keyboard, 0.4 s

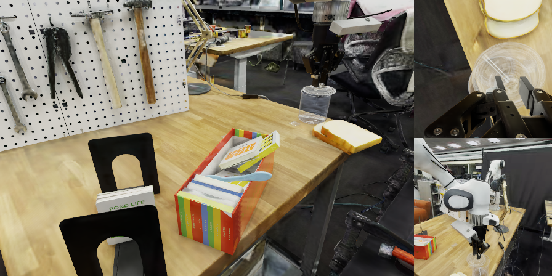R 331 261 795, 1 100 -4, -93 -1 -38, 25. Camera 393, -2 49 87, 100 3 0

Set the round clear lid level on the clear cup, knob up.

> r1 x25
